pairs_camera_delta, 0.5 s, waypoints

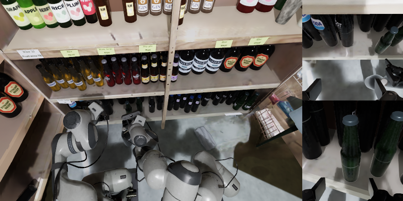R -149 121 1165, -26 -29 92, 94 -30 16, 74. L -317 108 955, -2 8 100, 100 -7 3, 88. Camera 1191, -2 -53 -85

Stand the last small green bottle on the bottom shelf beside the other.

done
